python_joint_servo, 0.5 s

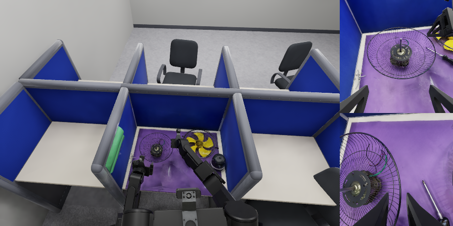R joints -42 -1 40 -63 -43 -30 56, 591 23 125, 48 35 -80, 11 -94 -34, 25. L joints -2 -18 -1 120 22 -4 -58, 408 215 210, 83 -23 -51, -27 -96 1, 86. Camera -106 77 1304, 65 -3 -76, -4 -100 0
right.servo_j([-0.736, -0.025, 0.692, -1.101, -0.748, -0.518, 0.982])
right.gripper.move(0.025)
left.servo_j([-0.029, -0.313, -0.011, 2.100, 0.393, -0.068, -1.005])
left.gripper.move(0.086)

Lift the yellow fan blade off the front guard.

right.servo_j([-0.745, -0.011, 0.699, -1.179, -0.731, -0.556, 1.027])
right.gripper.move(0.086)
